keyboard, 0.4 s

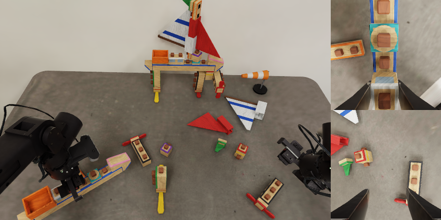R 335 534 262, -1 88 48, 68 36 -64, 44. L -244 590 232, -2 100 -1, 58 1 -82, 31. Camera 716, 1 76 65, 100 -1 0

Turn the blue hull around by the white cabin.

R> z2 L> a8 f19 s18 e16 x31
